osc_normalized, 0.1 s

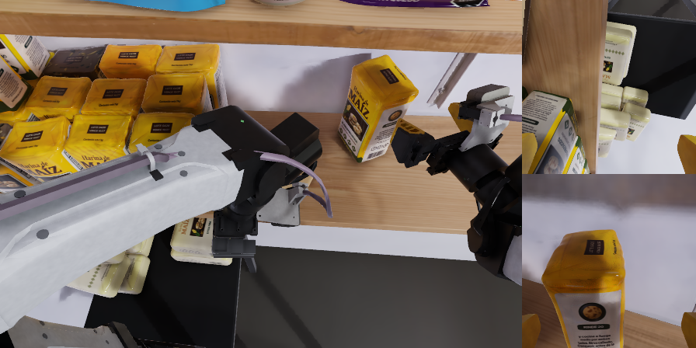R 405 -216 182, 91 41 -11, 41 -91 -1, 93. L 243 95 107, 18 28 -94, -97 -10 -22, 94. Camera 59 0 569, 49 10 -87, 11 -99 -6

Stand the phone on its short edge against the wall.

[0.001, 0.002, 0.001, 0.000, 0.000, 0.000, -1.00, 0.138, -0.051, -0.068, 0.041, 0.059, -0.108, -1.00]
